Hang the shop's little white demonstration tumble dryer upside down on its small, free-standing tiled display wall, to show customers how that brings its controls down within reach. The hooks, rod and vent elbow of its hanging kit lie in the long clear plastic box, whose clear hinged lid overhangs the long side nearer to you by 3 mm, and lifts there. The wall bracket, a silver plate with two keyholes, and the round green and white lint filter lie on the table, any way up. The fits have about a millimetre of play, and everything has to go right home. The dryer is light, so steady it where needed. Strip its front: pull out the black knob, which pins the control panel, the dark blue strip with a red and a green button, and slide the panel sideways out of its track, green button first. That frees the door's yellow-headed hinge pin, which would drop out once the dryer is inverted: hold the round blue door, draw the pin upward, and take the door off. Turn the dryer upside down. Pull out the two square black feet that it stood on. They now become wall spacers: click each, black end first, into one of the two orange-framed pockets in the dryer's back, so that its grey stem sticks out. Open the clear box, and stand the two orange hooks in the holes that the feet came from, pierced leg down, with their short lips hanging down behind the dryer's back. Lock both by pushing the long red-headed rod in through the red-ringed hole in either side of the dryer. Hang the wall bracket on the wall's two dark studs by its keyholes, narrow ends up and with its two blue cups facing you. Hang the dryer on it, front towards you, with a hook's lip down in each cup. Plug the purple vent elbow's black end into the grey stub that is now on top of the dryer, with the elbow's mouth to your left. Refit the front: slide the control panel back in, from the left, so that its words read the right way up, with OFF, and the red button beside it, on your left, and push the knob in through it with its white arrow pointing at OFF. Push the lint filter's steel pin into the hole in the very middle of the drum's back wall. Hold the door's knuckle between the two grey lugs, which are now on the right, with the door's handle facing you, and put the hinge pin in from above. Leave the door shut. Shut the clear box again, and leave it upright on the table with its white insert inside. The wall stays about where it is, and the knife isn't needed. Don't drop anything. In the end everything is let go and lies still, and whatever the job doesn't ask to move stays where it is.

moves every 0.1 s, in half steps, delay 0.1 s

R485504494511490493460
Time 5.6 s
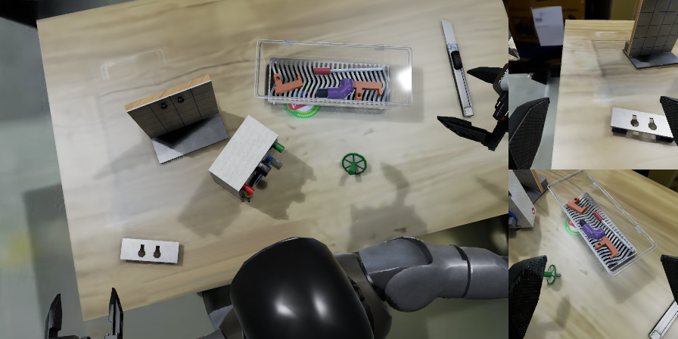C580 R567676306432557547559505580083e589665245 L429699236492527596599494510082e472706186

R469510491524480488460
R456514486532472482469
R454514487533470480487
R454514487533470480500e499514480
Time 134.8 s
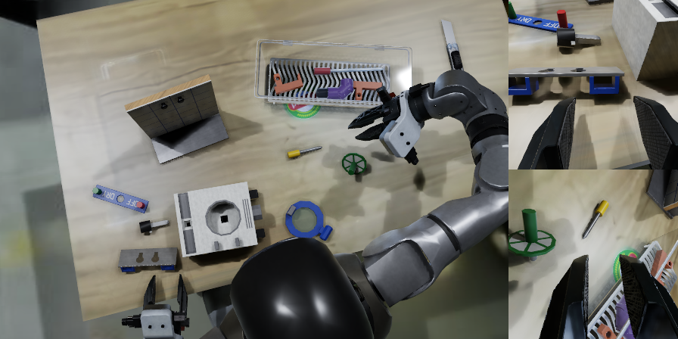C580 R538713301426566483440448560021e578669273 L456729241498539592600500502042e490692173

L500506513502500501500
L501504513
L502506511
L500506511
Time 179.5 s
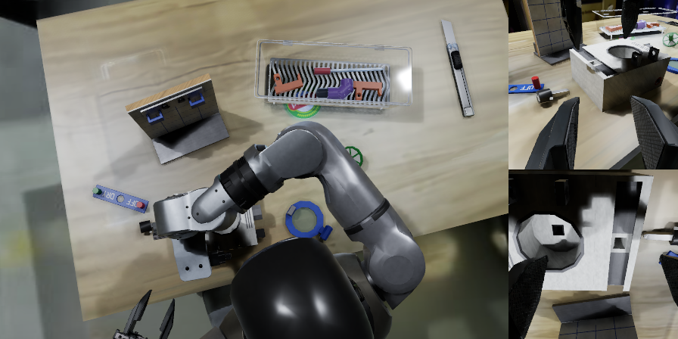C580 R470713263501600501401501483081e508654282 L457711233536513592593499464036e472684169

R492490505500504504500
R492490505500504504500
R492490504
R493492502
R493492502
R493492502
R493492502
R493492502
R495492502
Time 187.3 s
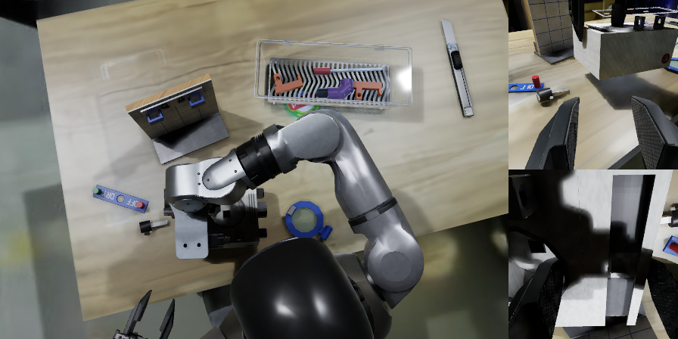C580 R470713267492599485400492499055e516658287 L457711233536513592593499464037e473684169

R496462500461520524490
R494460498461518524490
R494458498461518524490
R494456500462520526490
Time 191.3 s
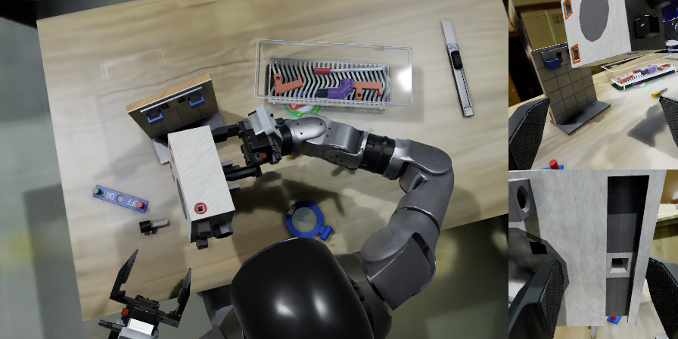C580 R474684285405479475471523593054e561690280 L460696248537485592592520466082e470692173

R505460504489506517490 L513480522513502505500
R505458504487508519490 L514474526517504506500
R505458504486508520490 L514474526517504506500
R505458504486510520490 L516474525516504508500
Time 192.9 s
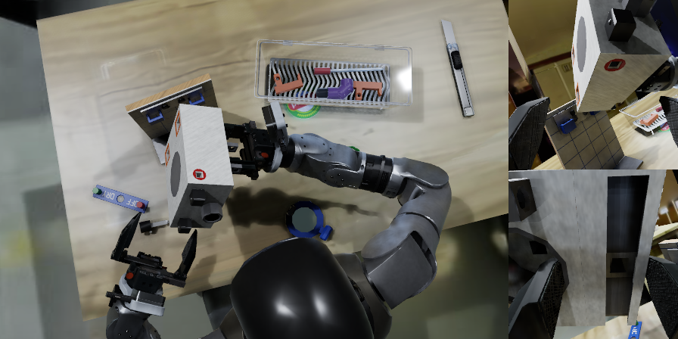C580 R475678289408462502484545588054e561696274 L464682261542462582588539473082e466704185

R508464501492506516490 L513482518512502507500
R508466501493504514490e496512488 L511484515511502504500
R509468499493504514490 L510486514509502504500
R509468499495504513490 L510486512509502505500
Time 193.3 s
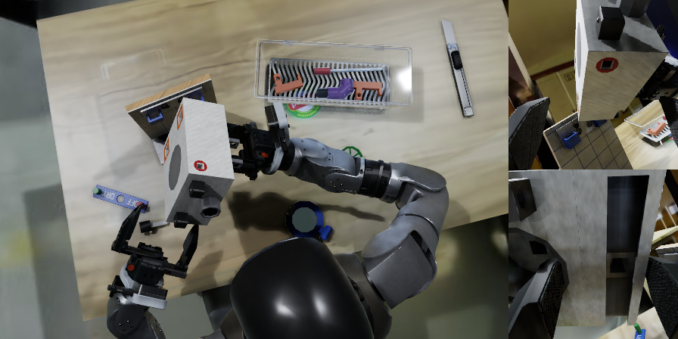C580 R475676290409459509486549586054e561698273 L465679264543458580587542475082e465706189

R508470496498502512490 L510486512509502505500
R506470496498502512490 L510488512507502505500
R508470496496502511490 L510488512507502505500
R508470496495502513490 L510490512507502505500
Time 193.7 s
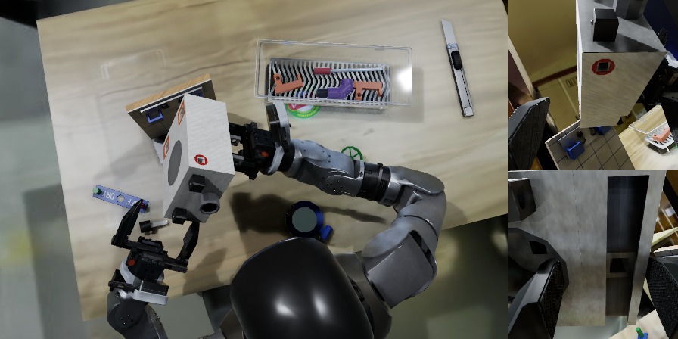C580 R475676291410458512487552584054e561699272 L465677266544455578587544477082e465707191

R508470495497502514490 L510490512507502503500
R508470496497502514490 L509490510507502503500
R508470496498502512490 L509490510507502505500
R508470496496502511490 L509488510507502505500
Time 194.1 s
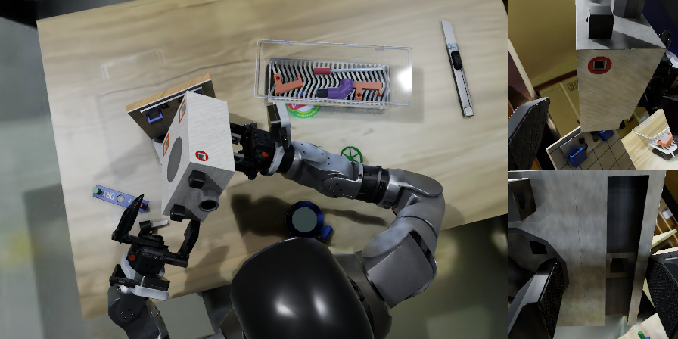C580 R475675291411457515487554583054e560700271 L466676267544453577586545478082e464708193

R508472495496502511490 L511488511507502505500
R508472495495502513490 L511488511507502505500
R510470497495504513490 L511488511507502505500
R508470496497502514490 L508488512507502503500
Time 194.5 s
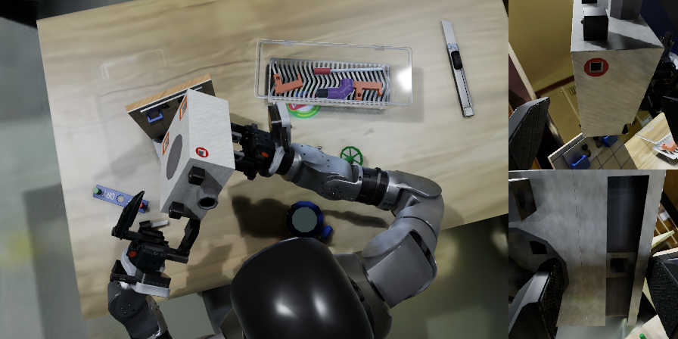C580 R475675291412456518489556582054e560701270 L466675268545452575586547479082e464708195

R508472495498502512490 L509492510506502502500
R507474492500500511490 L509494505
R507476492501500509490 L509496504
R507476492503498510490 L509494504
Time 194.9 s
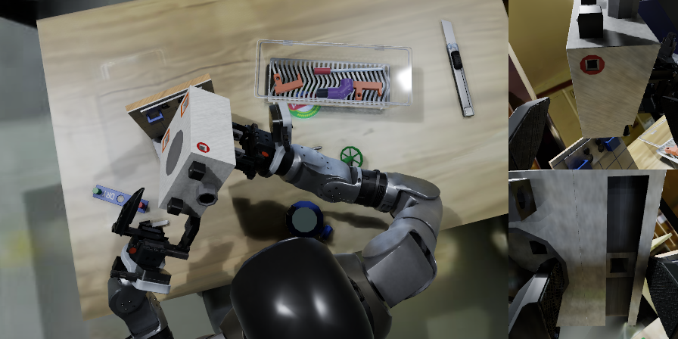C580 R476674292413455521489558581054e560701270 L466674269545450574586547480082e464709196

R507476492503498510490 L507494503
R507476492501498509490 L507494503
R507476492501498509490 L507494503
R507476492501498509490 L509494504
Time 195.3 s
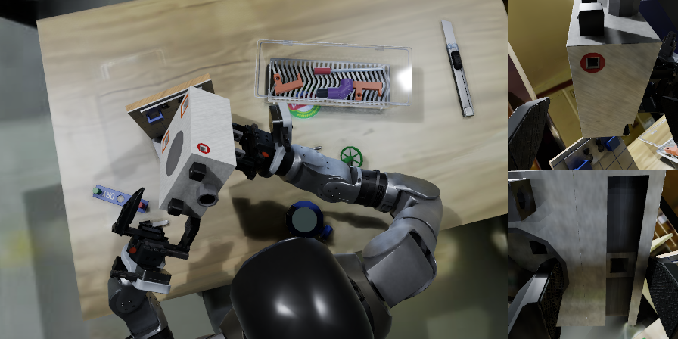C580 R476674292413455520489558581054e560701270 L466674269545450574586547480082e464709197

R507476492501498509490 L507494503
R507476492501498509490 L507494503
R507476492503498510490 L507494503
R507476492501498509490 L507494503
R507476492501498509490 L509494504
R507476494501500509490 L508496501
R507476494501500509490 L506498500
R507476492501498509490 L504496500
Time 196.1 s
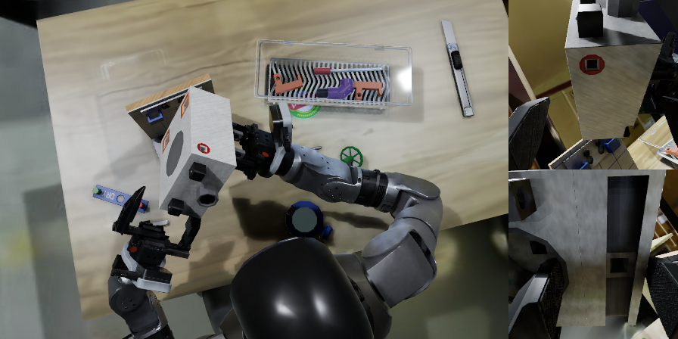C580 R476674292413455520489558581054e560701270 L467674270546450574585548480082e464709197

R507476492503498510490 L504498500
R505476491503498510490 L504498500
R507476492503498510490 L504498500
R507476492501498509490 L504498500
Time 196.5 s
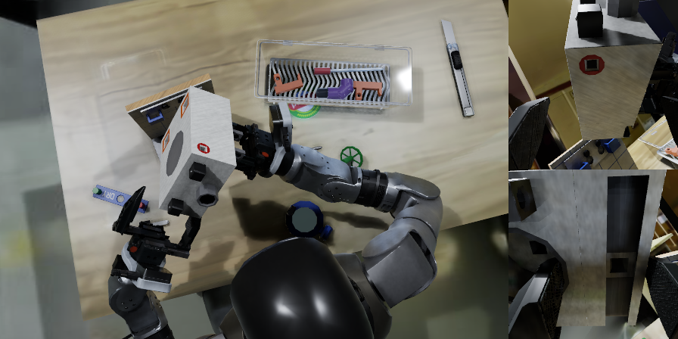C580 R476674292413455520489558581054e560701270 L467674270545450574585548480082e464709197

R507476492501498509490 L504496500
R507478494501498509490 L504498500
R507476492501498509490 L504498500
R507476492501498509490 L503498499
R507476494501500509490 L503496499
R507476494501500509490 L503496499
R507476492501498509490
R505476491503498510490
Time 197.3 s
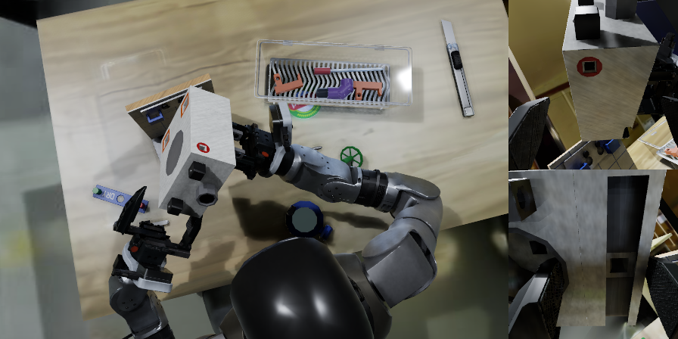C580 R476674292413455521489558581054e560701270 L467674270546450574585548480082e464709197

R505476491503498510490
R507476492503498510490
R507476492501498509490
R507476492501498509490
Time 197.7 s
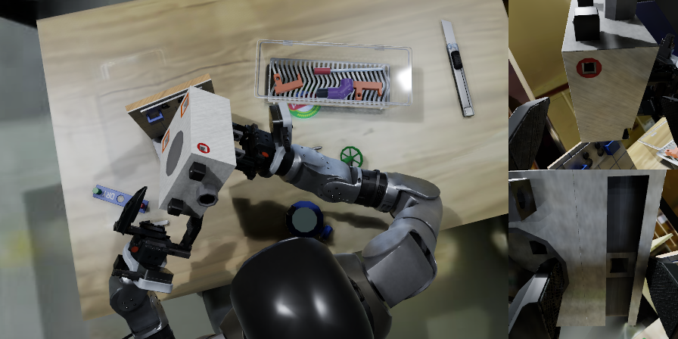C580 R476674292413455520489558581054e560701270 L467674269546450573585549480082e464709197

R507478494501498509490
R507478494501498509490
R507476492501498509490
R507478494501500509490
R507478494501500509490
R507478494501498509490
R507476492501498509490
R507478492501498509490
R507476492503498510490
R507476492503498510490
R507476494501498509490
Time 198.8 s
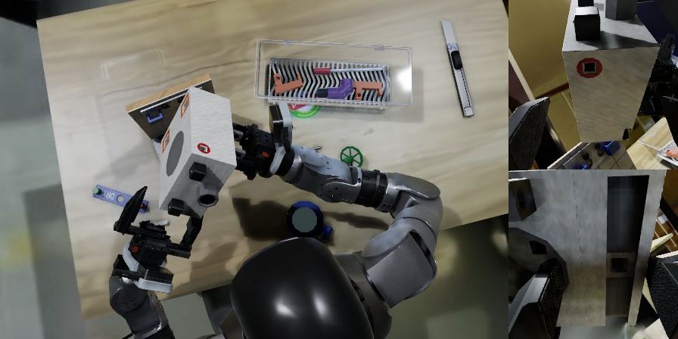C580 R476674292413455520489558581054e560701270 L467674269546450573585549480082e464709197

R507478494502500507490
R507478494502500507490
R507478494501500509490
R505476491501498509490
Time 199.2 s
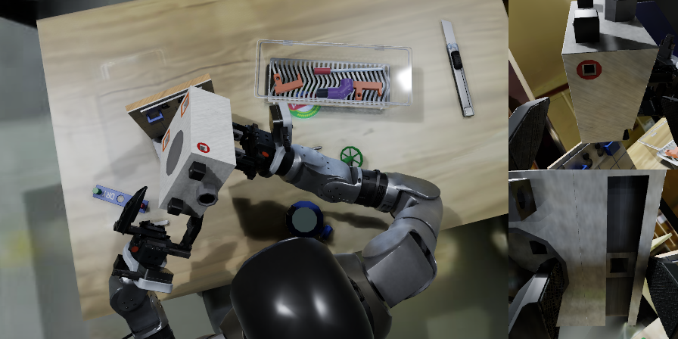C580 R476674292413455521489558581054e560701270 L467674269546450573585549480082e464709197

R505476491503498510490
R507476492503498510490
R507476492503498510490
R507476492501498509490
R507478494501498509490
R507478494501498509490
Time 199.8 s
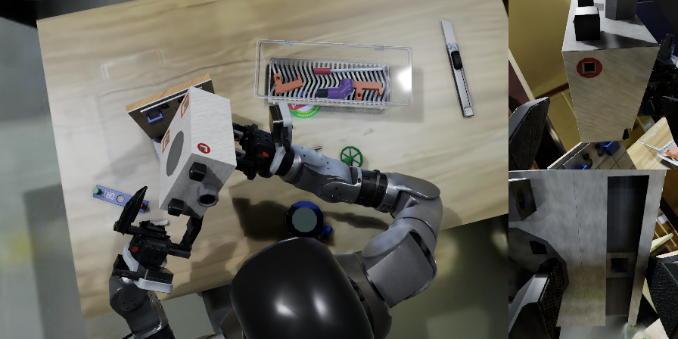C580 R476674292413455520489558581054e560701270 L467674269546450573585549480082e464709197

R507476494501498509490
R507476494501500509490
R507478494502500507490
R507478494501498509490
R505476491503498510490
R505476491503498510490
R507476492501498509490
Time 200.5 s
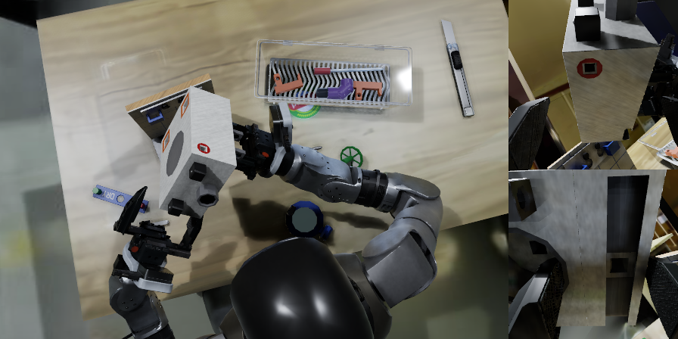C580 R476674292413455520489558581054e560701270 L467674269546450573585549480082e464709197

R507476494501498509490
R507476494501498509490
R505476491503498510490
R508470490502498511490
R509466488503498514490
R509466488501498513490
R510468491502498511490
R507476492501498509490
R506482496502500507490
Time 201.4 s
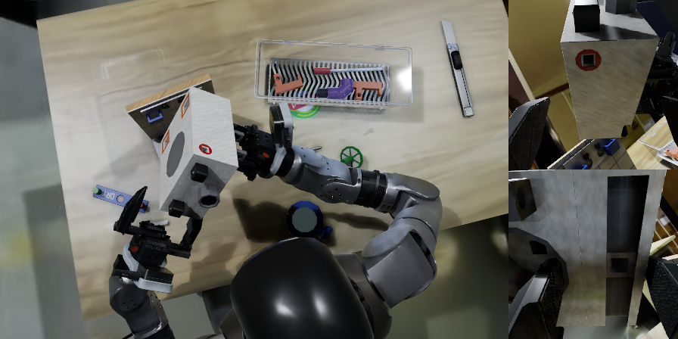C580 R476673291414454520488558581054e560701270 L467674269546450573585549480082e464709197

R503486497502500505490
R504484495
R504482495502498507490
R505480491502498507490
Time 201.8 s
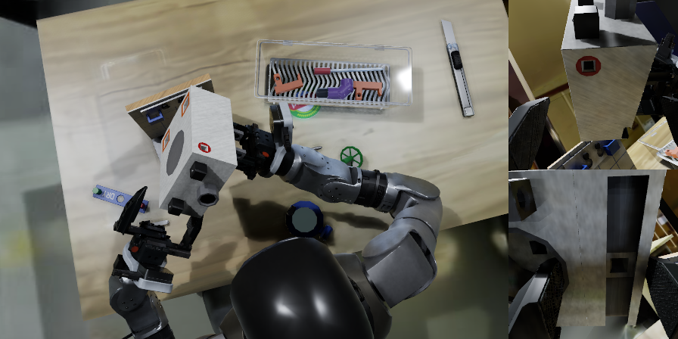C580 R476674292413454521489558581054e560701270 L467674269546450573585549480082e464709197

R505480491502498507490
R505478491502498507490
R505478491502498507490
R505478491501498509490
R505476491501498509490
R505476491501498509490
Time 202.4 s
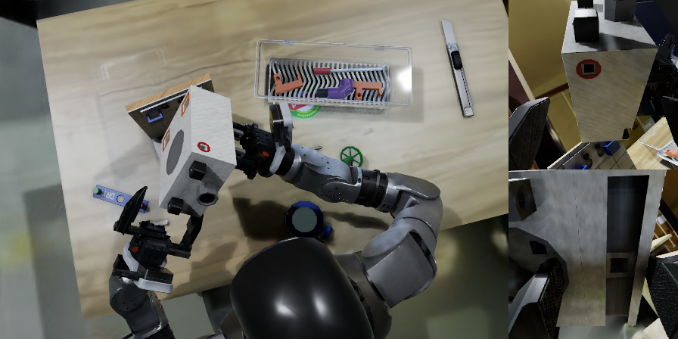C580 R476674292413455521489558581054e560701270 L467674269546450573585549480082e464709197

R505478491501498509490
R506478489503498510490
R506476489503498510490
R505476491504498508490
R507478492502498507490
R507478492502498507490
R505476491501498509490
R505476491501498509490
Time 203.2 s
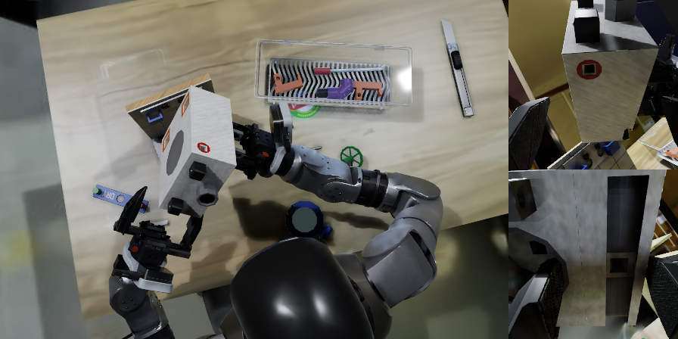C580 R476674292413455521489558581054e560701270 L467674269546450573585549480082e464709197

R505476491501498509490
R505476491501498509490
R505476491503498510490
R505476491503498510490
R505476491503498510490
R505478491501498509490
R505478491501498509490
R505478491502498507490
R505480493502498507490
R505482493502498507490
R504484495502498507490
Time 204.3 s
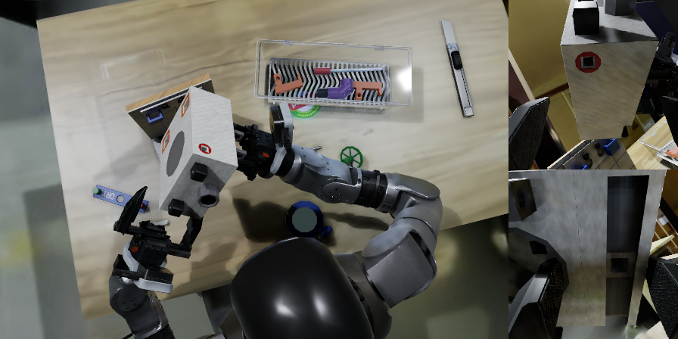C580 R476673291414454520488558581054e560701270 L467674269546450573585549480082e464709197

R504484495502498507490
R503484497
R505484498
R505484498
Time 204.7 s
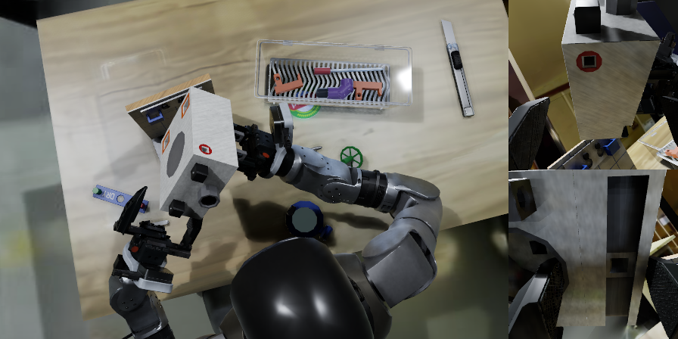C580 R476673291414454520488557581054e560701270 L467674269546450573585549480082e464709197

R504484495
R504484495
R503488497
R503490499501500503490
R503490499
R503488497
R502486494
R502486494
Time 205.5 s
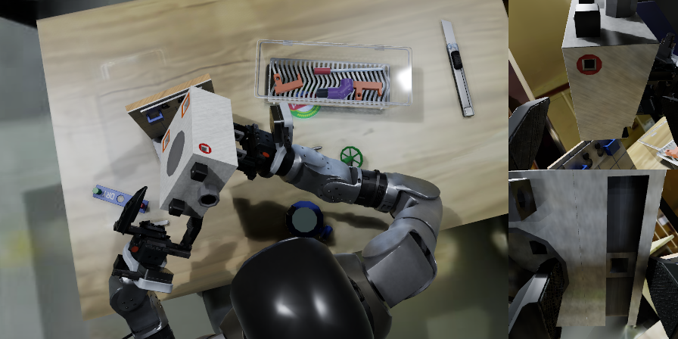C580 R476673292413454520488558581054e560701270 L467674269546450573585549480082e464709197

R502486494
R502486494500498504490
R502486494500498504490
R502486494
R502486494500498504490
R502486494500498504490
R502486494
R503492497
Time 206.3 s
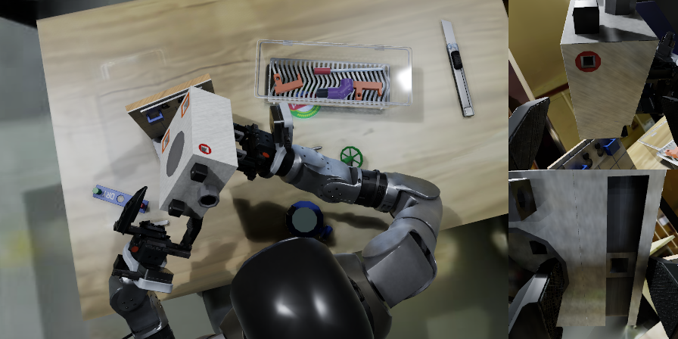C580 R476673291414454520488557581054e560701270 L467674269546450573585549480082e464709197

R503496499
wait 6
R502496501501500503490
R503494499
R503496499
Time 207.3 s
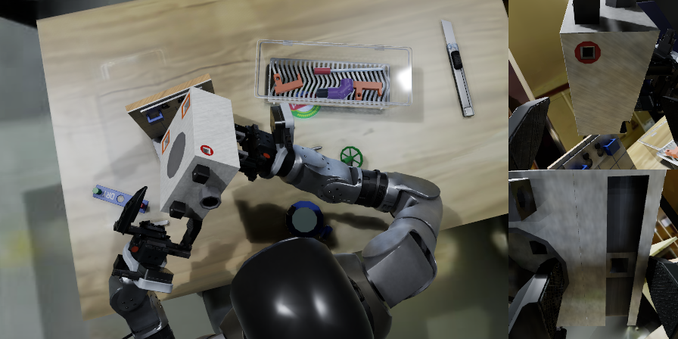C580 R476672291414452519487557581054e560701270 L467674269546450573585549480082e464709197

hold
hold
hold
L505496508
L510492514503500497500
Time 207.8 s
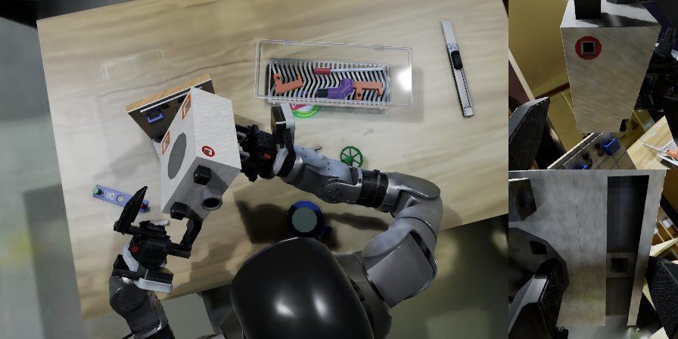C580 R476671291414452519486556581054e560701270 L467673270546450573585549480082e464709197

L513490516
L513490516504500495500
L514492514
L511494511
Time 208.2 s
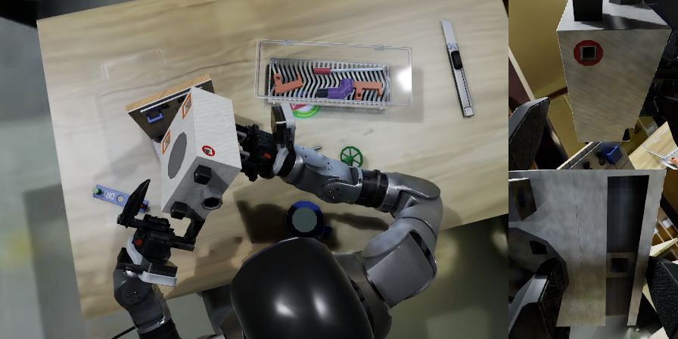C580 R477671291414452519486556581054e560701270 L469672272545448572586548481082e464710200

L512492513
L515486518
L515486518
L514488520
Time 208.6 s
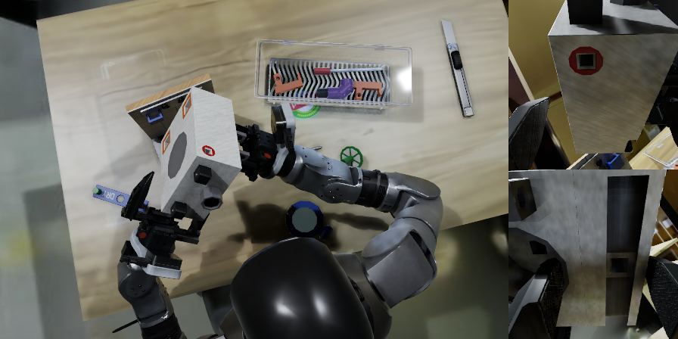C580 R477671291414452519486556581054e560701270 L471670275545447572586548482082e464711202

L515486523
L516486521
L510494512
L507498505
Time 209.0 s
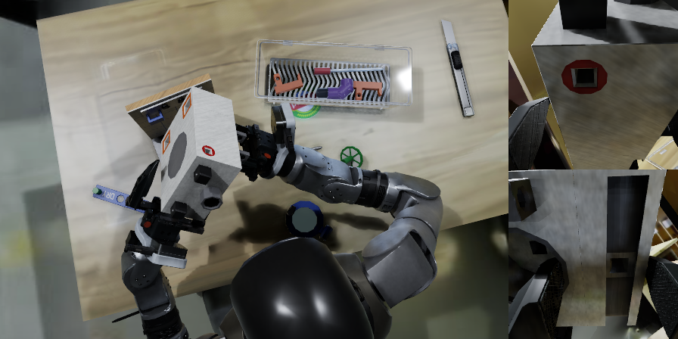C580 R477671291414452519486556581054e560701270 L473668278545447572586548481082e463711205

hold
hold
L502498501501502498460
L502498501501502498460
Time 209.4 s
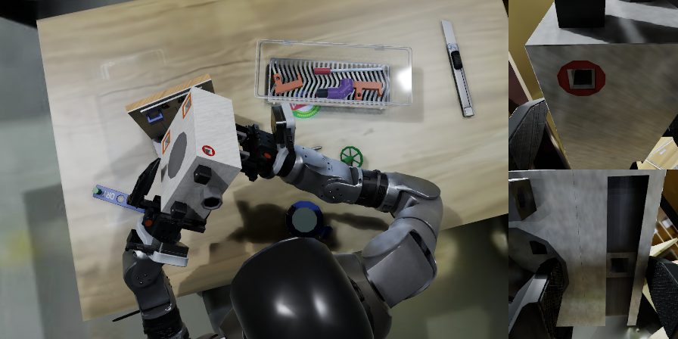C580 R477671291414452519486556581054e560701270 L473667278545448572586548481075e463711206

L502500501501500498460
L502502501501500498460
L502500501501500498460
L503500499501500498460
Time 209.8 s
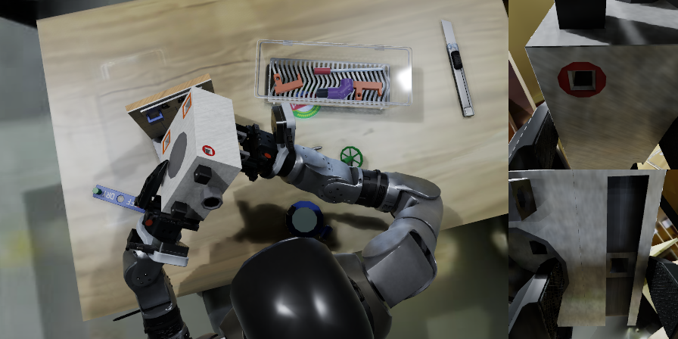C580 R477671291414452519486556581054e560701270 L473667278545447572586548481060e463712206

hold
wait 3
R500500500499500502522
R500498500499500502522
R498500499500500500518
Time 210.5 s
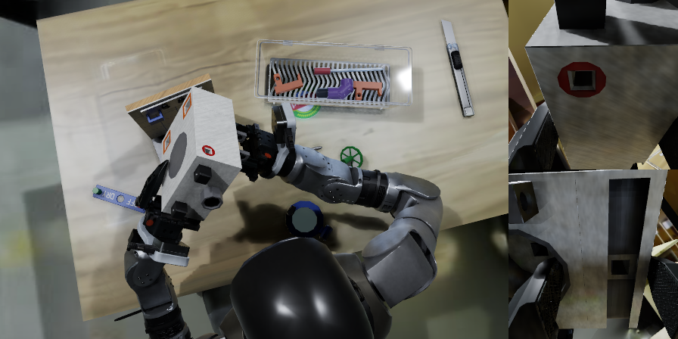C580 R477670291415450519486556582063e560701270 L473668279544448573586547481060e464712206

R494510500 L497492497
R496510500 L496492499
R496510500 L496494499
R496512500498500495500 L496494499
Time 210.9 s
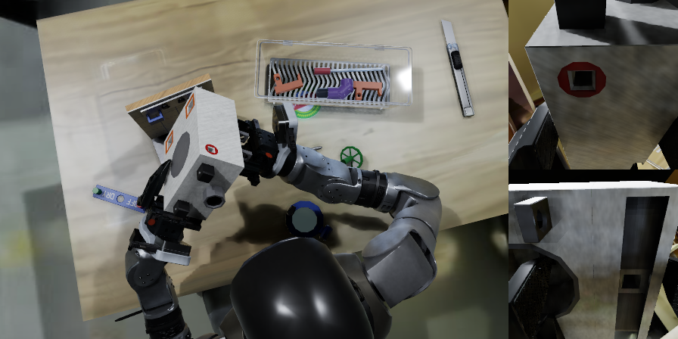C580 R477669291416449519485556582074e560701270 L474669279545449573586547480060e464712205

R510520497 L496494499
R521526495 L496494499
R519524494 L496494499
R517520496 L496494499
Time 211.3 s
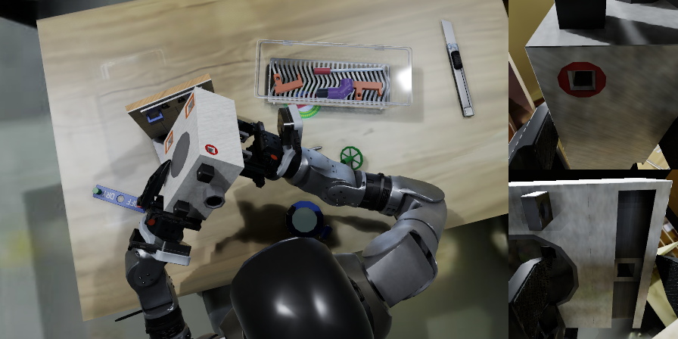C580 R480671290416450520485556581074e562701268 L474669279545448573586547481060e464712206

R517520496 L496494499
R517522496 L498496499
R512520496
R510518495
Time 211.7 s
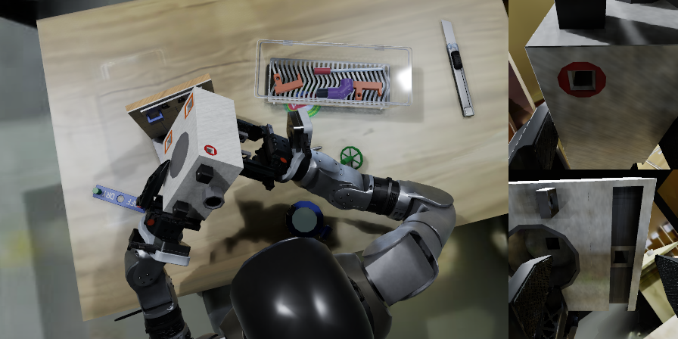C580 R483673290416449520485556582074e565700266 L474668279545448573586547481060e464712206

R510518497
R510518497498498495500
R510520497498498495500
R507518498498498495500
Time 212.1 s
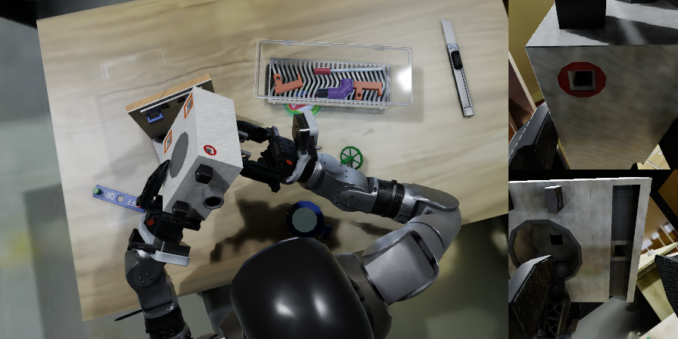C580 R485674289416449519485555582074e566700265 L473668279544448573586547481060e464712206

R503516499
R500514500498500495500
R497516501496500494500
R497516501496500492500
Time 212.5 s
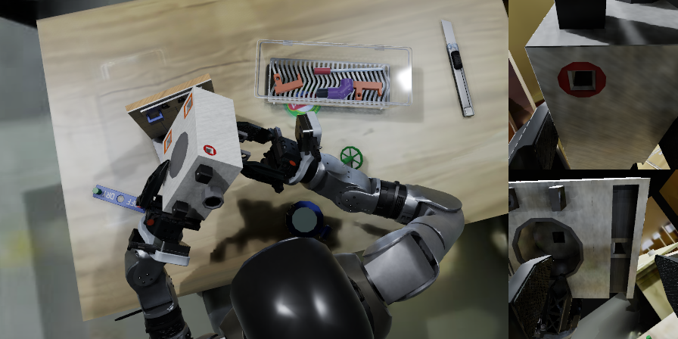C580 R486674289416448519484555582074e567699264 L473668279544447573586547481060e464712206

R497514501498500493500
R497514501498500495500
R498514499498500495500
R497514501496498494500
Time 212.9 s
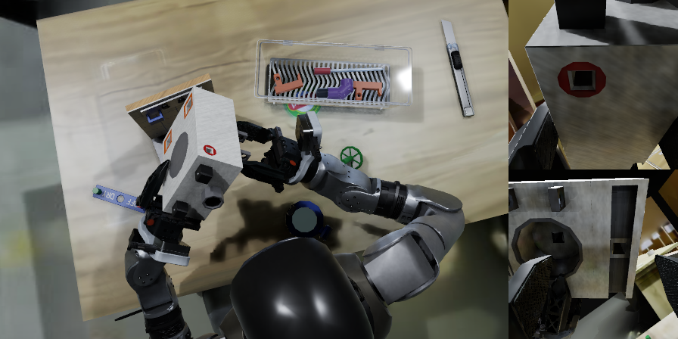C580 R486674289416448519485555582074e567699264 L473668279544447573586547481060e464712206

R497516501496498492500
R496516499496498492500
R496514499498498495500
R496514499498500495500
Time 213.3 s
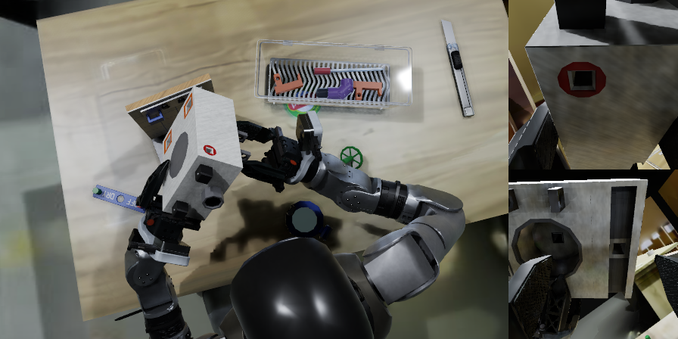C580 R486674289416449519485555582074e568699264 L473668279544447573586547481060e464712206

R496516499498500495500
R496516500496500492500
R496518500496500492500
R496518500496498492500
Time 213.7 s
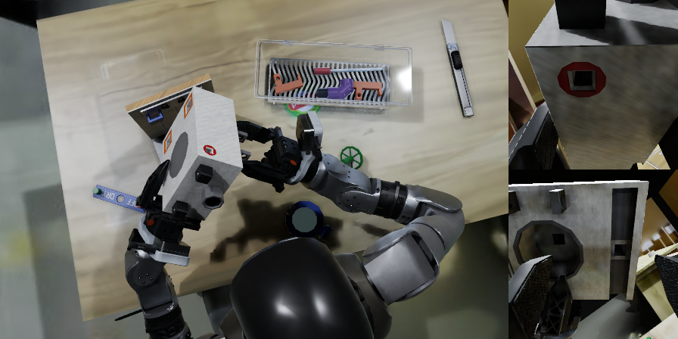C580 R486674289417448519485555582074e567699264 L473668279544447573586547481060e464712206

R496516499498498493500
R496516499496498492500
R496516499498498493500
R496516499496498492500
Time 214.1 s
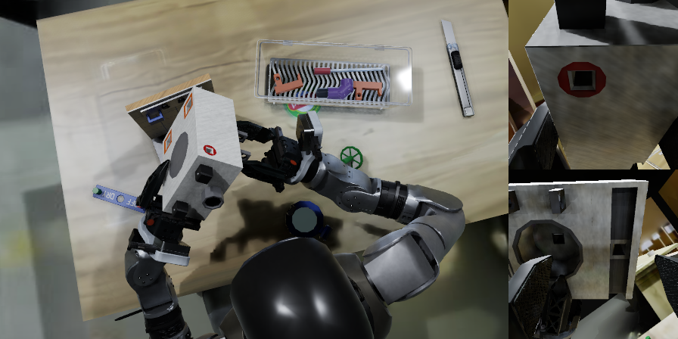C580 R486674289416448519485555582074e568699264 L473668279544447573586547481060e464712206

R501518498499498491460 L492496510493494508490
R508522496500496489460 L487492519485486516490
R510522497500496489473 L483492523482482519490
R512522496500494489492 L481492527484478520490
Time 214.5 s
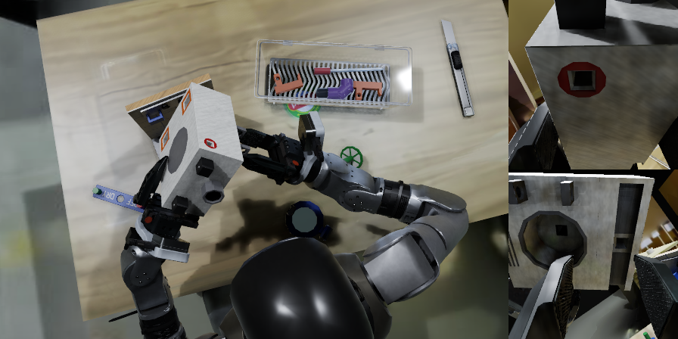C580 R487675289415450518485554583039e569698264 L473667280545453576584551482060e461711206

R514520497500494489500 L480492531483476522490
R513522499498494489500 L481494527486476520490
R514520497498494489500 L479498526487472523490
R517522496500494489500 L478498530490466526490
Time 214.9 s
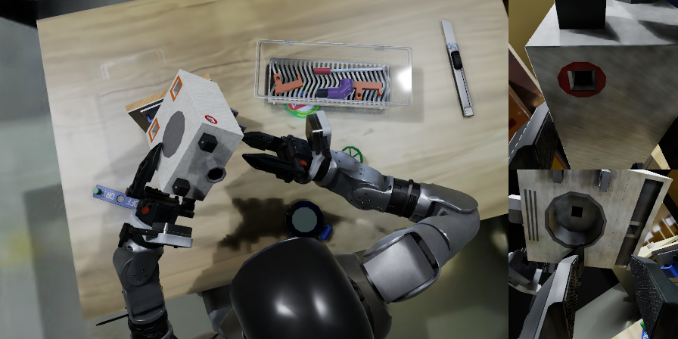C580 R490676288413452514485553583035e572695264 L471665285541464584580559486060e456709208

R512520496499496491500 L483498523494474521490
R511520498500494489500 L487502523498472523490
R515524499499494487500 L486504525503468527490
R517528500499494485500 L489504528509464533490
